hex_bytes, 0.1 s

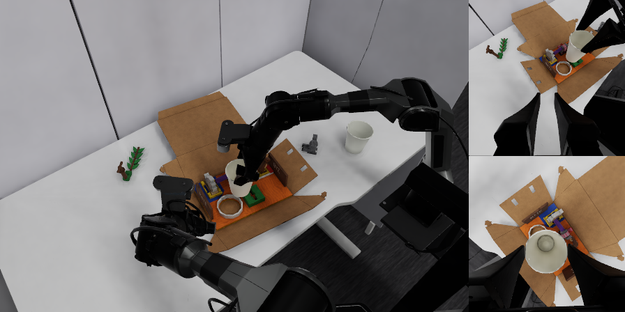R 18 726 573, -36 93 5, 14 0 99, 75. L -102 708 423, 8 77 63, 99 1 -13, 23. Camera 879, 0 76 64, 100 0 0

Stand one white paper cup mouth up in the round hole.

8137D78718138057DD43C800800800800800800C2D
